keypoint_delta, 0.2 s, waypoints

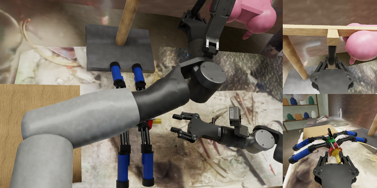R 286 604 240, -96 17 21, 21 0 98, 36. L 275 415 501, 9 17 98, 100 0 -9, 20. Camera 707, 25 85 46, 96 -28 0

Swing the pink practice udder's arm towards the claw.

R500500500499500496501500504 L480500486502500497542500497
